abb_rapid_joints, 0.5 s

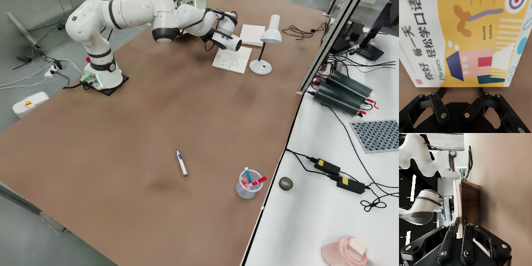R joints 20 75 43 -69 31 94 -34, 224 93 109, -94 32 -15, 13 -6 -99, 19. L joints -58 18 -23 -152 88 154 -144, 72 144 2, 36 -13 -92, -34 -94 0, 88. Camera 861 -1163 862, -24 54 -80, 88 47 6
T_ROB_R: MoveAbsJ [20.2,75.5,42.6,-69.1,30.5,93.8,-33.6], vmax, fine, tool0;
T_ROB_R: g_MoveTo 19.3;
T_ROB_L: MoveAbsJ [-58.5,18.4,-23.4,-151.8,88.1,153.9,-144.1], vmax, fine, tool0;
T_ROB_L: g_MoveTo 88.2;

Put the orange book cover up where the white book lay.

T_ROB_R: MoveAbsJ [20.6,81.4,44.7,-64.8,32.9,88.6,-34.2], vmax, fine, tool0;
T_ROB_R: g_MoveTo 19.5;
T_ROB_L: MoveAbsJ [-58.4,16.8,-23.6,-151.7,87.3,152.4,-143.6], vmax, fine, tool0;
T_ROB_L: g_MoveTo 88.8;
